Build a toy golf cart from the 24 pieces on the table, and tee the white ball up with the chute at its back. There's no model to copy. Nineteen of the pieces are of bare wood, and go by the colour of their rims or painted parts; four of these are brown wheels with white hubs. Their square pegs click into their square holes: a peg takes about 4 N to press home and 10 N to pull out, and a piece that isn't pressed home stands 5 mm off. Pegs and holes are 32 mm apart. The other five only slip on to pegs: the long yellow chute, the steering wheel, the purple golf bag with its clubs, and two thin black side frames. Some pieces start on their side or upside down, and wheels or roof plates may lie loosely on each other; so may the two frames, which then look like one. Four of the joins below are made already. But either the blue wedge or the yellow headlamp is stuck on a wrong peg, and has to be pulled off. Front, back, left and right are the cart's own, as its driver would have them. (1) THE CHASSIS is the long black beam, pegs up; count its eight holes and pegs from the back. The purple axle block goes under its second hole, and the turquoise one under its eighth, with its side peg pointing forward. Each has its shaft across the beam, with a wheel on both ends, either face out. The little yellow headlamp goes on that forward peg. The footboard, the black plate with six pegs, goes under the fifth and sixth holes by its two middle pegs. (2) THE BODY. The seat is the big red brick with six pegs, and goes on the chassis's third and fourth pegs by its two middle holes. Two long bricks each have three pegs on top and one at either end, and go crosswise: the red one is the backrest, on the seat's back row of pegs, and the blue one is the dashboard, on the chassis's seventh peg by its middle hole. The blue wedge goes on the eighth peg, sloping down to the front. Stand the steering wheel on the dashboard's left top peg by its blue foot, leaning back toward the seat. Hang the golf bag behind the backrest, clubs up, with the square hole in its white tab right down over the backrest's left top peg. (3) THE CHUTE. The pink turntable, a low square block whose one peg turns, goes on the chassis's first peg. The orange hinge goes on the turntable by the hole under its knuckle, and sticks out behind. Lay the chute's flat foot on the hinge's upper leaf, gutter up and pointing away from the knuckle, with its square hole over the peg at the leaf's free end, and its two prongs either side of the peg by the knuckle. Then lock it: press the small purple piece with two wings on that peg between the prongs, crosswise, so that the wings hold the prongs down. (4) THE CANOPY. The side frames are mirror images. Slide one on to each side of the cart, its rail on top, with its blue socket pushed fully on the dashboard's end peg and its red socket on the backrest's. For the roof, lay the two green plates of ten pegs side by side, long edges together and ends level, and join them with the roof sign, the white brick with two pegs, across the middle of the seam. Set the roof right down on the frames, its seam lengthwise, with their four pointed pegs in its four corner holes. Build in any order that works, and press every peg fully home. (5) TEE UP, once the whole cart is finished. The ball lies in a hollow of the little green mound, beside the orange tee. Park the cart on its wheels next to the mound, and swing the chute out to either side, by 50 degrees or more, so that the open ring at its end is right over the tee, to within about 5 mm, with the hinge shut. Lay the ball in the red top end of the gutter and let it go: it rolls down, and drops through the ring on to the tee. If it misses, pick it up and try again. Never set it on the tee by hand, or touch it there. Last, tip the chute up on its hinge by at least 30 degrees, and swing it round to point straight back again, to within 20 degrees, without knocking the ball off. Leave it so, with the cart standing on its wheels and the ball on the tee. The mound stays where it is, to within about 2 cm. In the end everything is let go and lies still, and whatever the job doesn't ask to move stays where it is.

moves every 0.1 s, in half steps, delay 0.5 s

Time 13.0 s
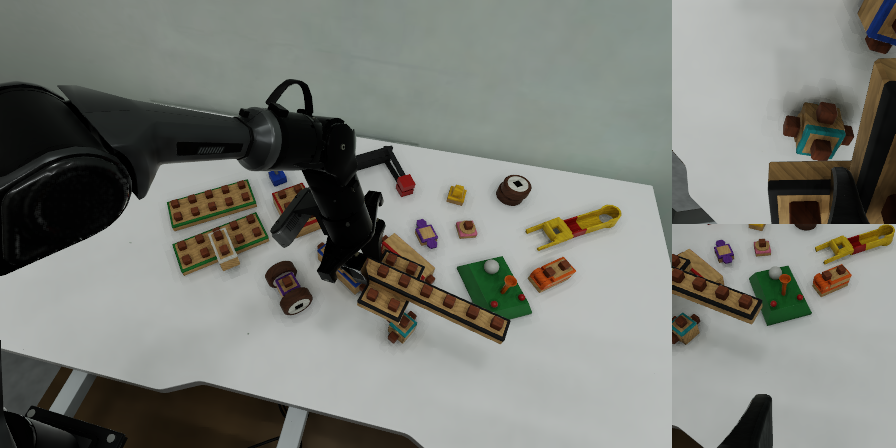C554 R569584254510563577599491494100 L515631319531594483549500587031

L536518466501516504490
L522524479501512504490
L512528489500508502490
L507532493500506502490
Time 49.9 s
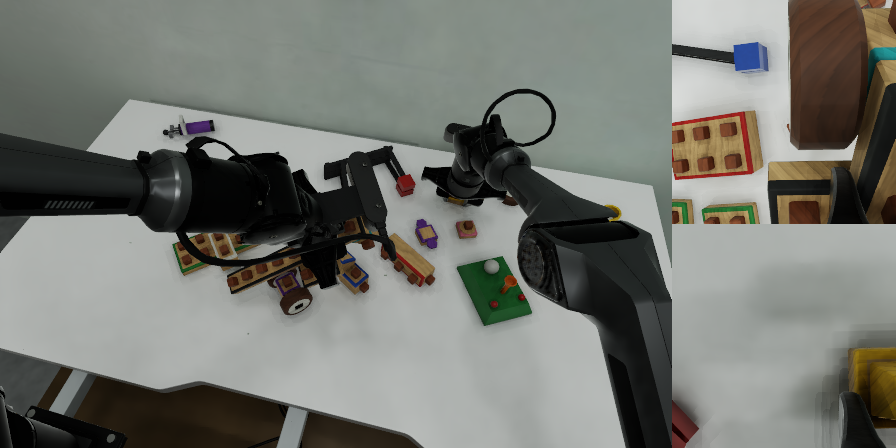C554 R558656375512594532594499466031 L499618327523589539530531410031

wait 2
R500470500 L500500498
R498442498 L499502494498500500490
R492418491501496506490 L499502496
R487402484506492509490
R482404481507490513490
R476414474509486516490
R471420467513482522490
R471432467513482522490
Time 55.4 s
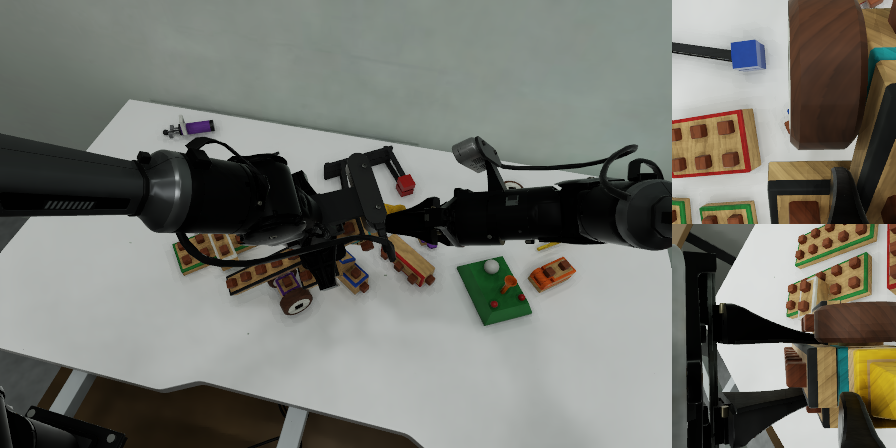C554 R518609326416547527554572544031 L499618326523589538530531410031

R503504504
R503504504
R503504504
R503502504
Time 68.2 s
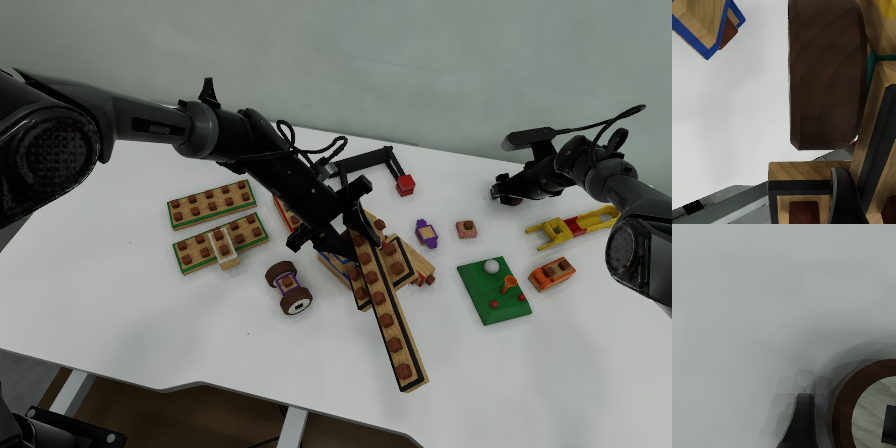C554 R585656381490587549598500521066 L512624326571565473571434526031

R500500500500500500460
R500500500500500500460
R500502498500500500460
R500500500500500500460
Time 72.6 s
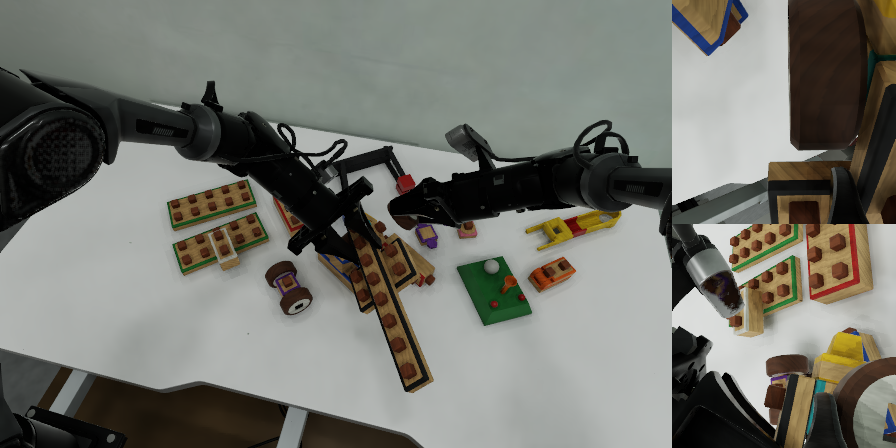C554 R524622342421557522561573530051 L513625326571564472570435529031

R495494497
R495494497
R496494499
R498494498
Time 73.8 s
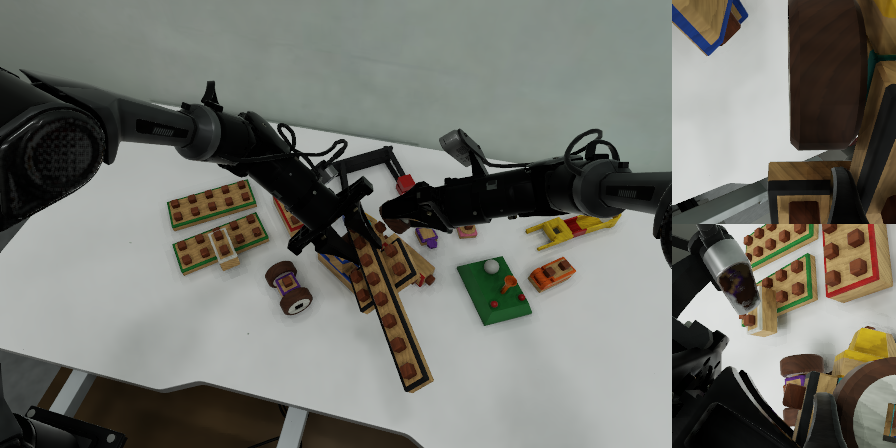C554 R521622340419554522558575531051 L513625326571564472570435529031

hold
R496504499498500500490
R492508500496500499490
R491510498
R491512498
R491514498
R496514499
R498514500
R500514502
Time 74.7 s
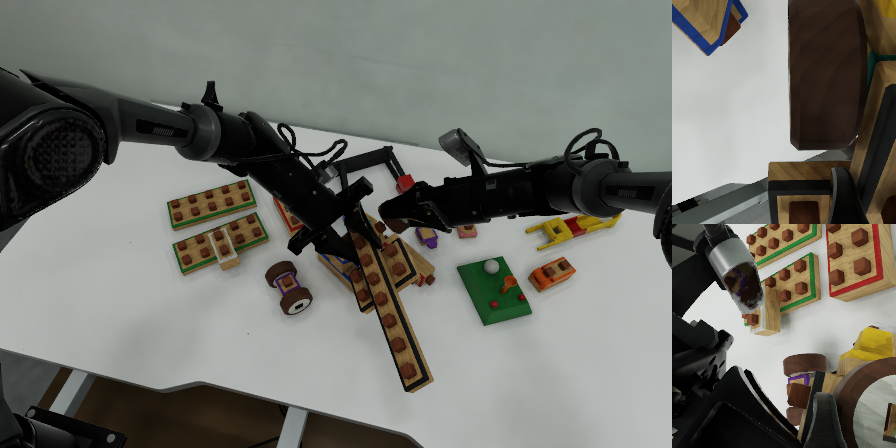C554 R520621340419554521558576530051 L513625326571564472570435529031

R500514502
R500514502
R500514502
R500512502
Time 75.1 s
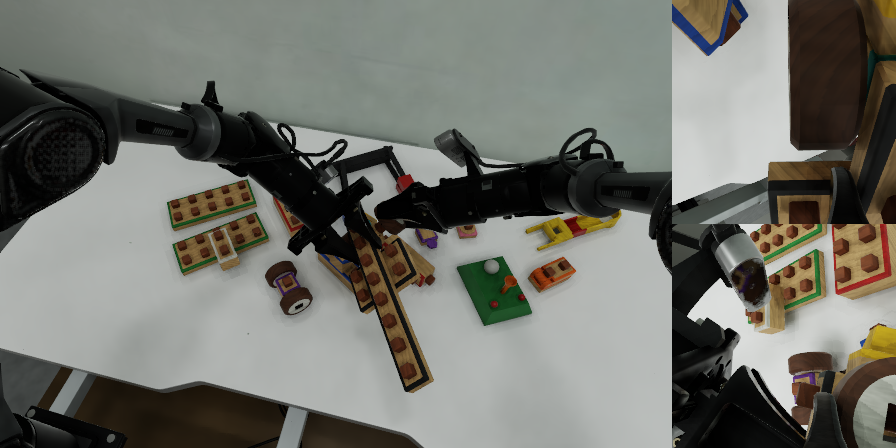C554 R519621339418554520558576531051 L513625326571564472570435529031

R500508502
hold
hold
hold
hold
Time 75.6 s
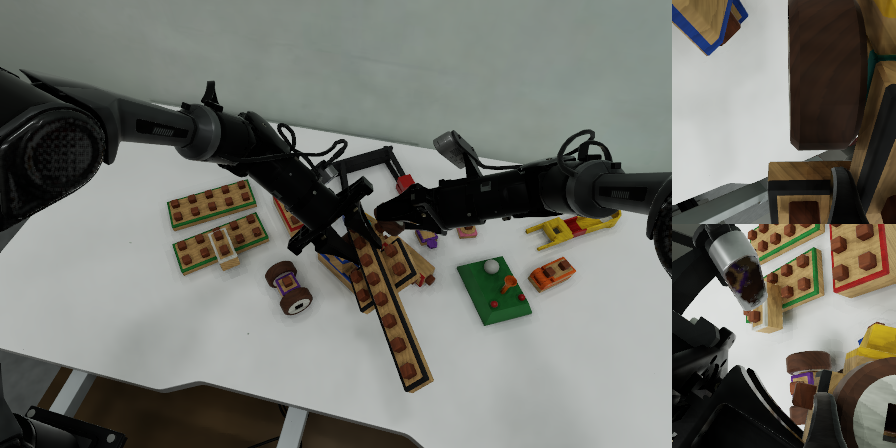C554 R519623339419555520558576530051 L513625326571564472570435529031

R500498500
R500498498
R498500498
R495504497
R493506495
R493508495
R494508493
R494508493
R496508491
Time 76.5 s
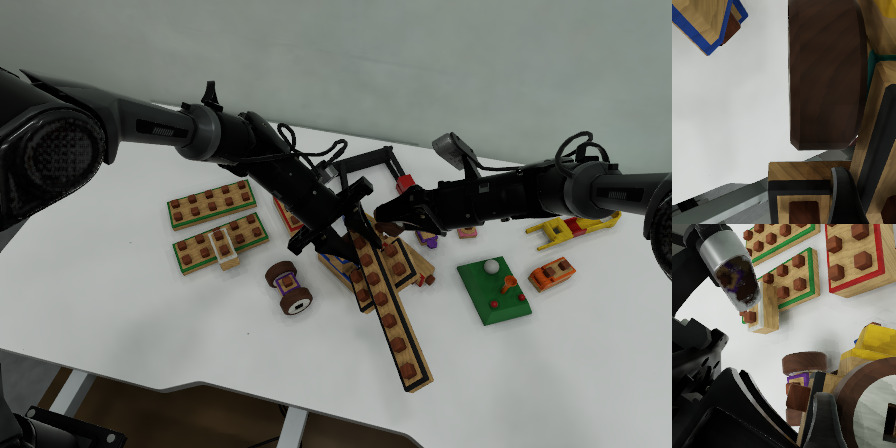C554 R519623340419555521559575530051 L513625326571564472570435529031

R496508491
R496508491
R496508491
R496508493
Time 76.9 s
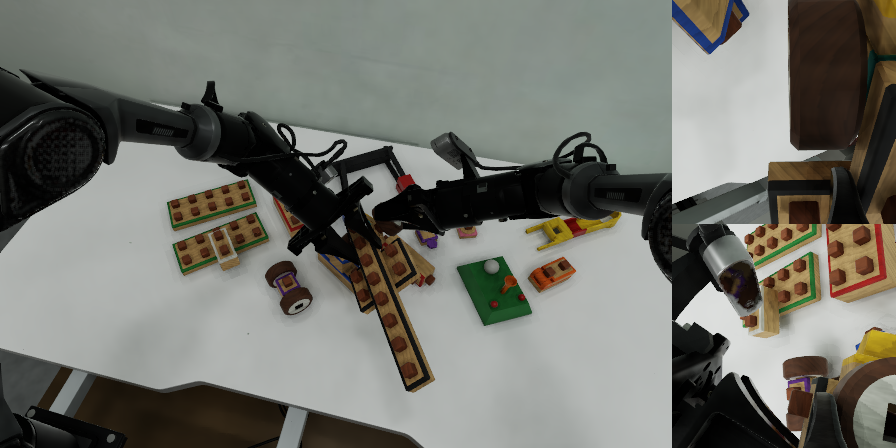C554 R519623340419554522559575530051 L513625326571564472570435530031

R496506493
R497506495
R497504495
R497504495
R497504496
R497502496
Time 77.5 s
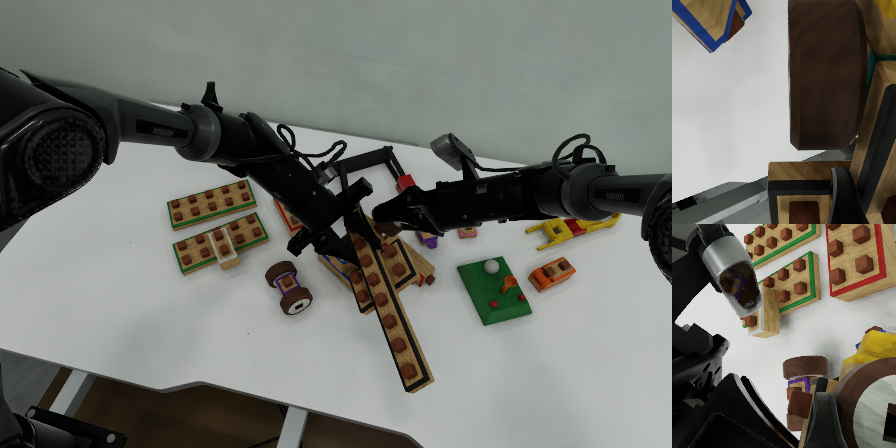C554 R519623340419555522559575529051 L512625325571565472571436529031

R497502496
R497502496
R497502496
R497502496
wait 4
R507494503
R515486505
R515484505
R514484507
R510484508
R510484510
R510484510
R510484510
R510486510
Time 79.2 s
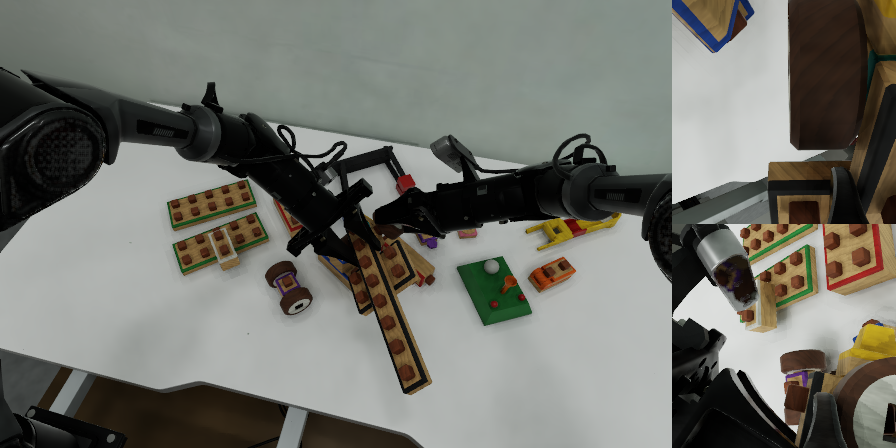C554 R519624339419556520559575529051 L512625325571565471571435529031

R508488509
R507490507
R506492507 L498504498
R505492505 L498504498
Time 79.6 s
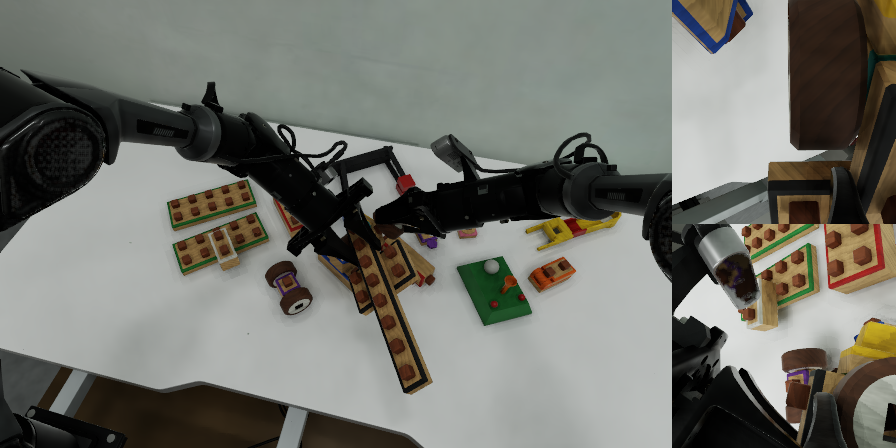C554 R519623339419555520559576529051 L512625326571564472570435529031

R503494505 L498504498
R501494504 L498504498
R501496504 L496504499
R501496504 L498504498
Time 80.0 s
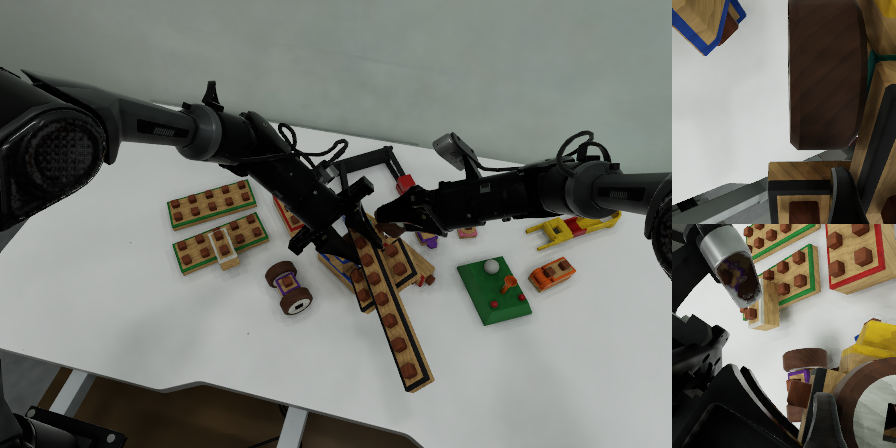C554 R520623339419555519558576530051 L513624326572564472570435529031

R501496504 L498504498
R501496504 L498504498
R501498504 L498504498
L498504498
L498504498
hold
R500502500
R498506500
R496508499
R493508497
R491510498
R491514496
R493514497
R493514495
R495516495
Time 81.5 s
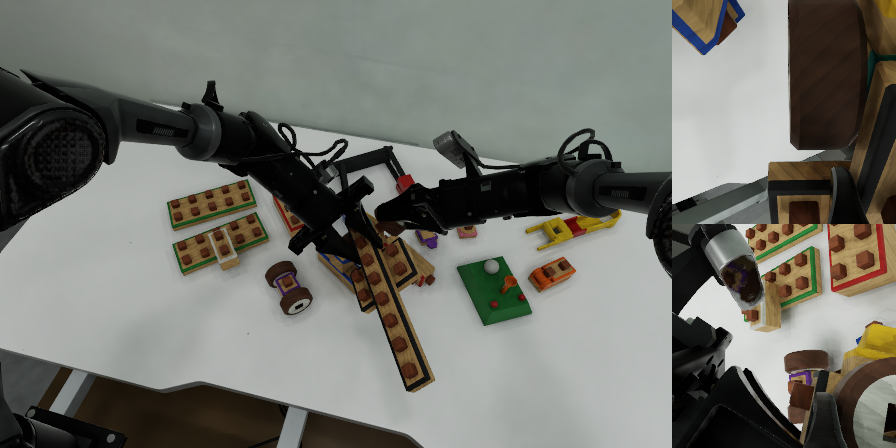C554 R520622339419555520558576530051 L513624326571564472570435529031

R497516495
R497516495
R497516495
R497514495
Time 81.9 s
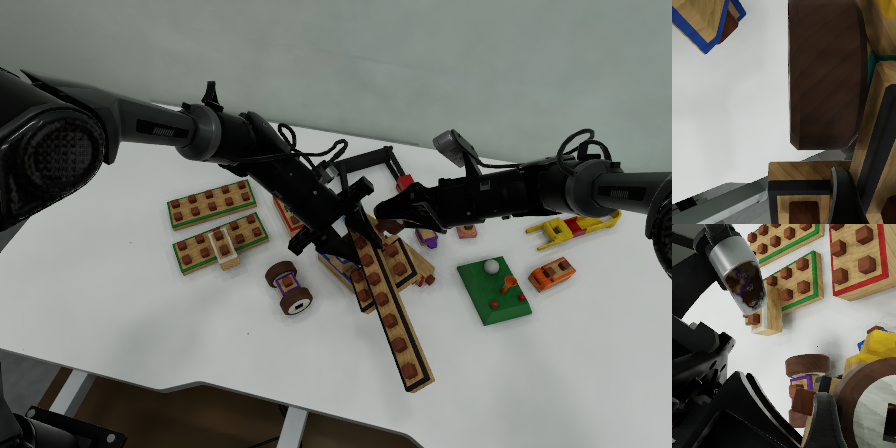C554 R519622340419554521558575531051 L513624326571564472570435529031

R497510496
R497508496
R499506496
R499506496
R500504498
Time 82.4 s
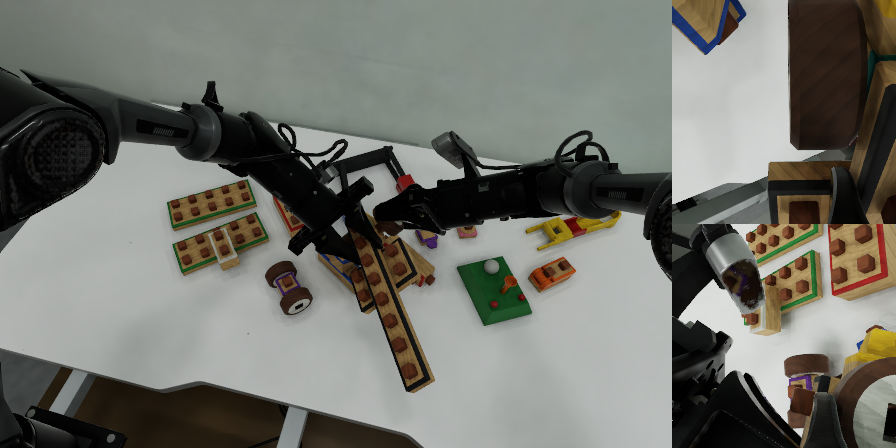C554 R519623340419555521558575530051 L513625326571564472570435529031

R500504498
R500504498
hold
L500496502
L500496502
R509492502 L502496502
R517484505 L502496502
R515484505 L502496502
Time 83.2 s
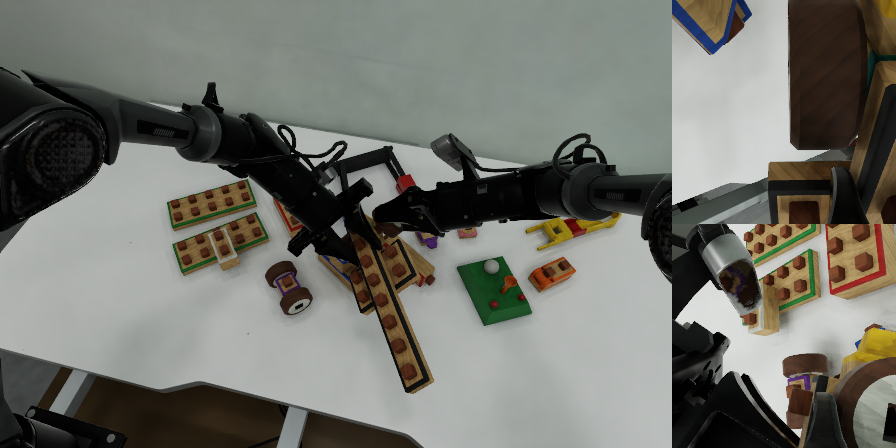C554 R519623339419555521559576529051 L512625325571565472570435529031

R511484506
R509484506
R507484505
R505484505
R505484505
R503484504
R503486504
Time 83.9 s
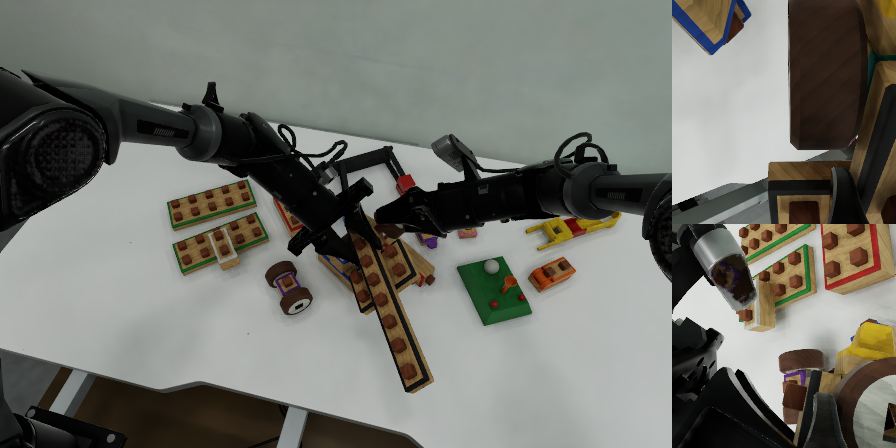C554 R520624339420556520559575529051 L513625326571564472570435529031

R503490504
R503490505
R503492505
R501494504
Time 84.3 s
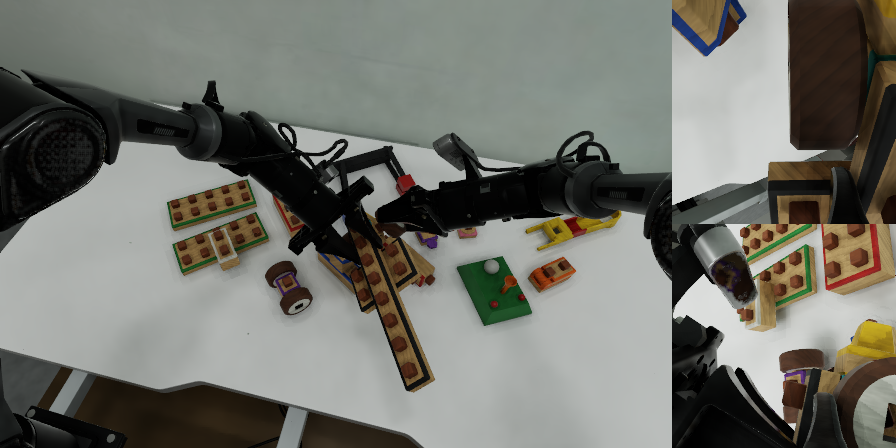C554 R520623339419556519559575529051 L513624326571564472570435529031

hold
hold
hold
hold
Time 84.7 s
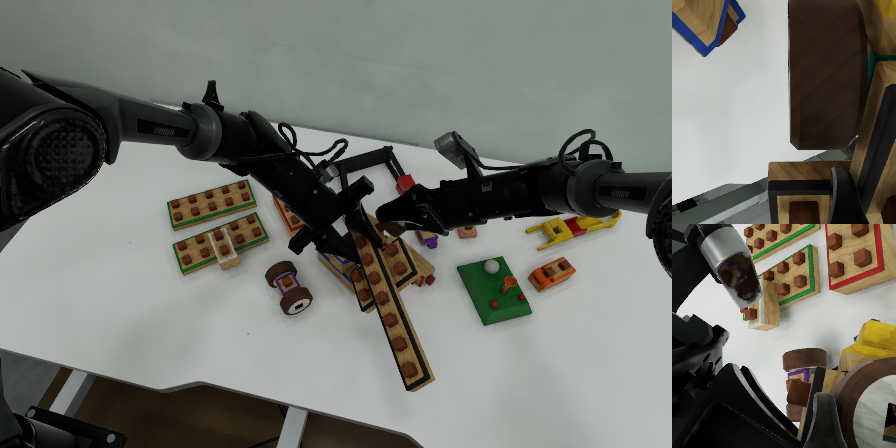C554 R520622340419555520558576530051 L513624326571564472570435529031

R498504500
R496506499
R494508499
R493510497
R494510499
R496510499
R496510499
R498510498
R498510498
R498510498
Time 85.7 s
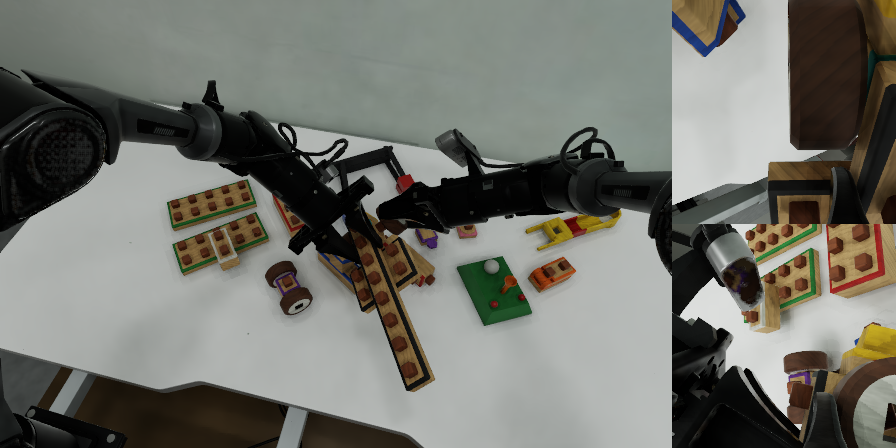C554 R520622340419555520558575530051 L513624326571564472570435529031

R497508496
R497508496
R497506496
R498504498
hold
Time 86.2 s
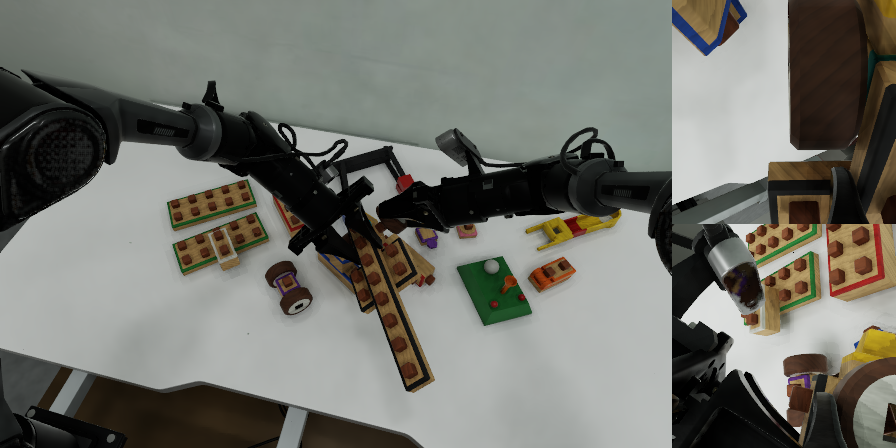C554 R520622340419555521559575530051 L513624326571564472570435529031

hold
hold
hold
R500498498
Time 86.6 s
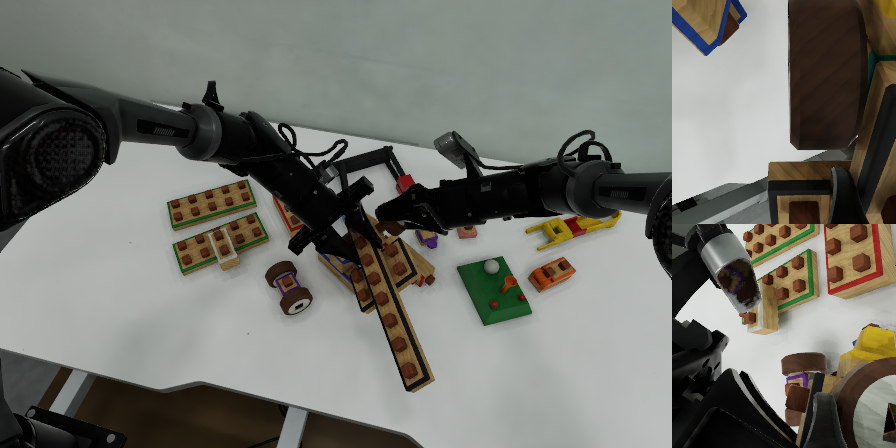C554 R520623340419555521559575530051 L513624326571564472570435529031

R497498496
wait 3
R500496500
hold
hold
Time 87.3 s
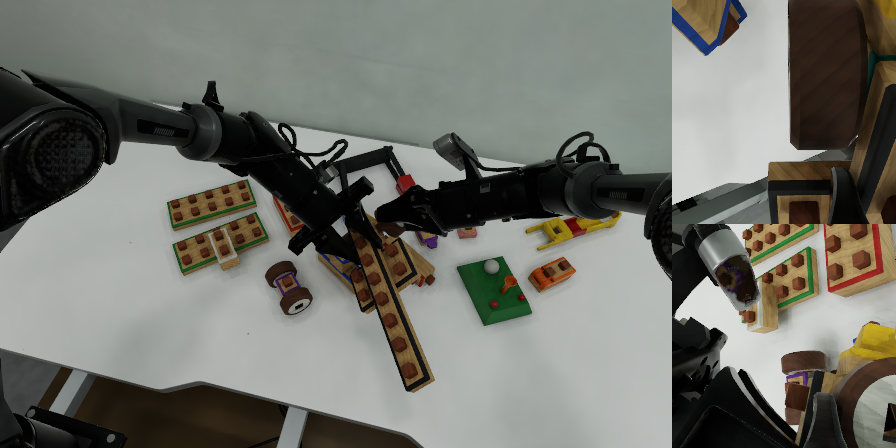C554 R520623339419555520559576529051 L513625326571564472570435529031

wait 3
R498500498
R496504499
R493508497
R491510496
R493508495
R493508495
R495508495
R495508495
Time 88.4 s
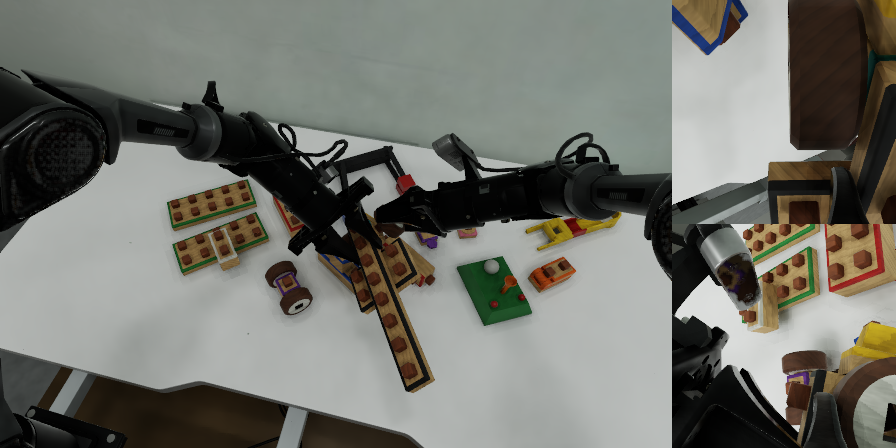C554 R519623339419555521559575530051 L513625326571564472570435529031

R495508495
R495508495
R495506495
R495506495
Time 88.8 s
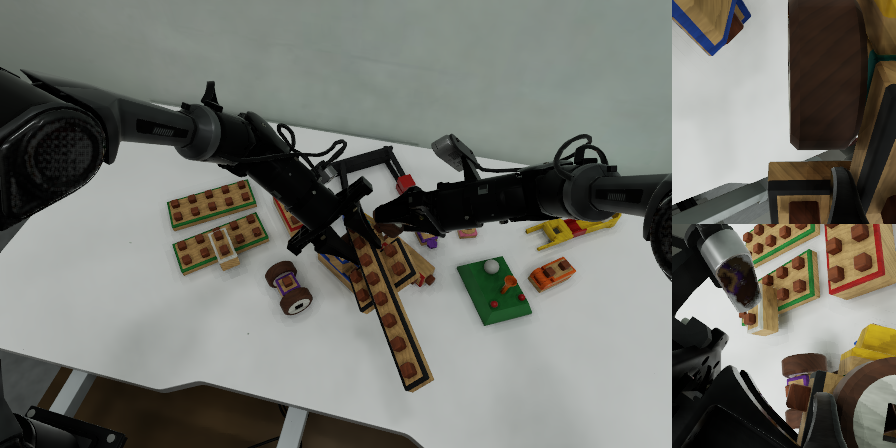C554 R519624339419555522559575530051 L512625326571565472571436530031

R495506495
R497506495
R497506495
R497504496
R497504496
R497504496
R497504496
R497504496
R497504496
R497502496
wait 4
R509494502
R517486505
R515486505
R514486507
R512486508
R512486510 L499498504
R512486510 L498498502
R512486510
R512488510
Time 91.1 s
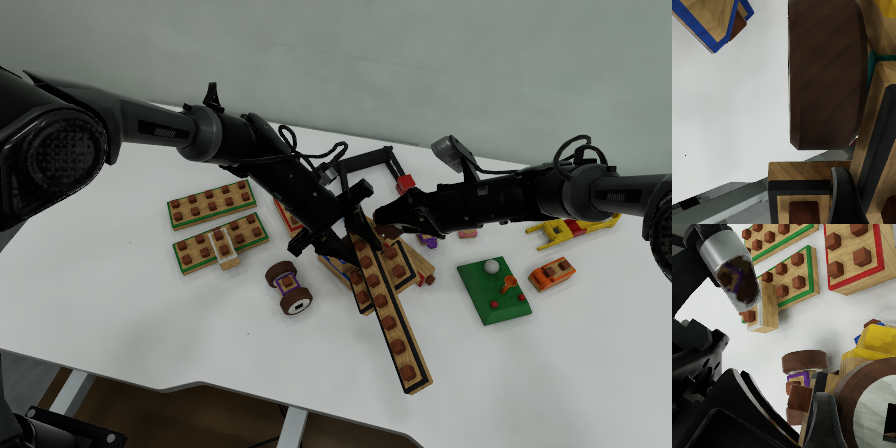C554 R519624339419555520559576528051 L513625325571565471571436529031

R510490508
R510492508
R507494507 L496504501
R505494505 L496504501
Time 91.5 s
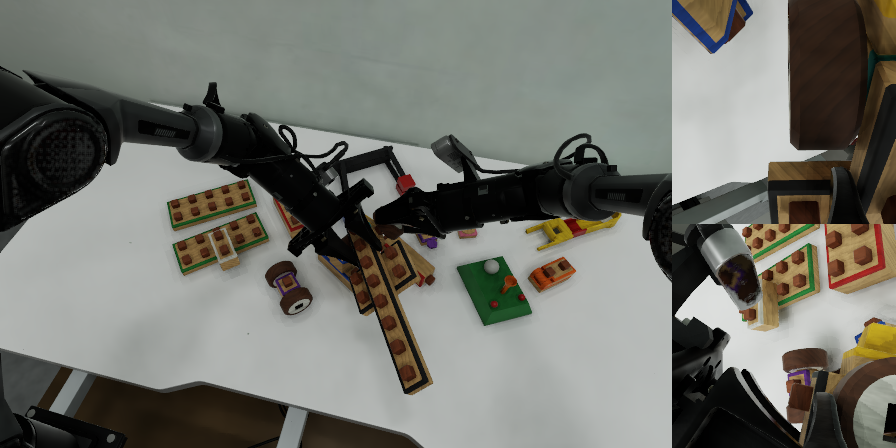C554 R519623339419555520558576529051 L513625325571564471570435529031

R503496505 L496504501
R503496504 L496504501
R503496504 L498502498
R503496504
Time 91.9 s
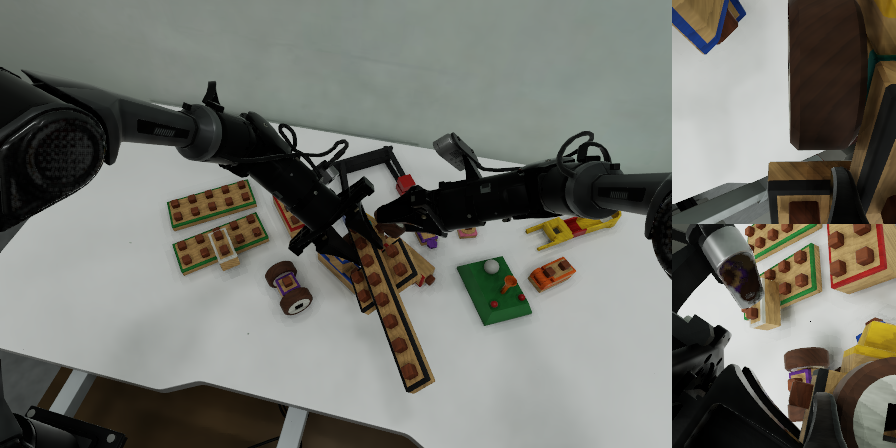C554 R520623339419555519558576530051 L513624326571564472570435529031

R503496504 L498504498
L498504498
L498504498
L500504498
L500504498
R498504500 L498504498
R492508500
R492508500
R491510498
R489510496
R489510496
R491510494
R491510494
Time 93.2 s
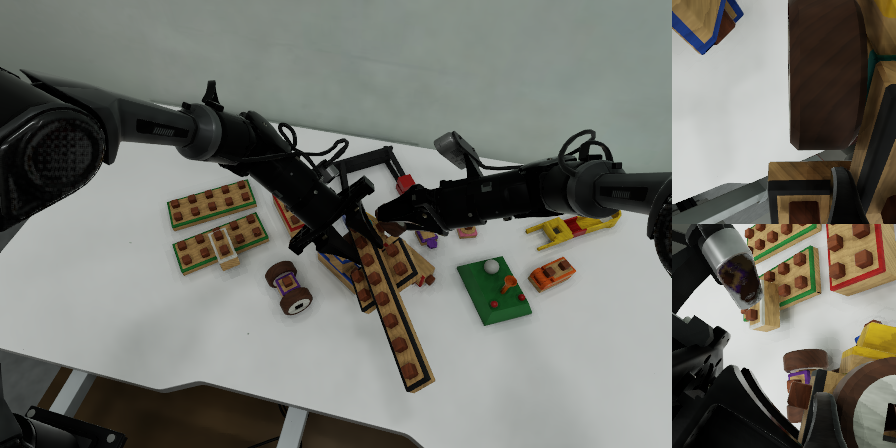C554 R520623339419555520559575530051 L513624326571564472570435529031

R491510494
R491510496
R491510496
R493508495
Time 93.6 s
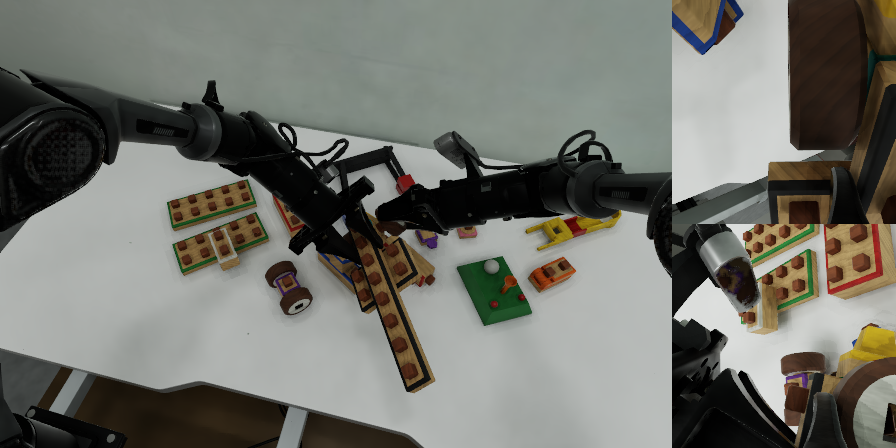C554 R520623340419555521559575530051 L513624326571564472570435529031

R495508495
R495508495
R495506495
R497504496
R497502496
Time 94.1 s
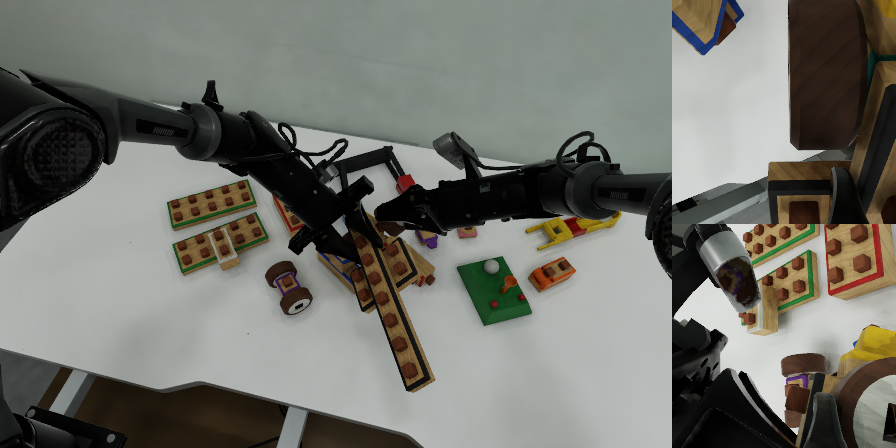C554 R519623340419555522559575530051 L513624326571564472570435529031

R497502496
R497502496
hold
hold
